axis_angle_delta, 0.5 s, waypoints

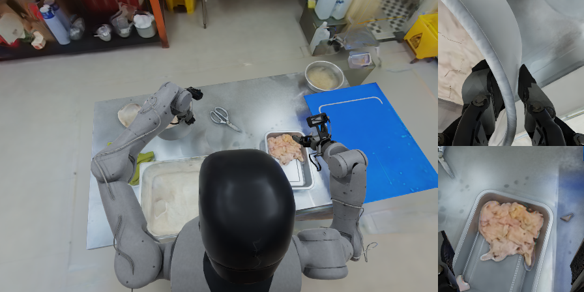R 455 -344 250, 79 22 -57, 27 -96 0, 121. L 559 156 200, 16 -6 -99, -57 -82 -4, 9. Camera 11 32 1120, 42 -1 -91, -4 -100 -1

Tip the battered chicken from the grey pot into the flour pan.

left position: 0.3 -0.1 0.7; rotation: -0.11 -0.98 -0.16 0.9; gripper: 0.0
